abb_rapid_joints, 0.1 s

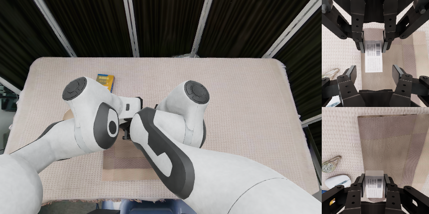R joints 25 1 1 -141 33 145 41, 436 4 159, -2 34 -94, -100 -4 0, 28. L joints -17 -4 -1 -146 -36 143 53, 433 55 167, 1 -37 -93, -100 -4 1, 58. Camera 243 -24 842, 38 0 -93, 5 -100 2
T_ROB_R: MoveAbsJ [24.7,0.6,1.0,-140.8,33.3,145.0,41.2], vmax, fine, tool0;
T_ROB_R: g_MoveTo 27.9;
T_ROB_L: MoveAbsJ [-17.5,-4.5,-0.8,-145.6,-36.0,143.2,52.9], vmax, fine, tool0;
T_ROB_L: g_MoveTo 57.5;

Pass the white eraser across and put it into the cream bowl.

T_ROB_R: g_MoveTo 0.2;
T_ROB_L: MoveAbsJ [-17.6,-3.9,-1.0,-145.5,-36.8,144.0,53.5], vmax, fine, tool0;
T_ROB_L: g_MoveTo 58.0;
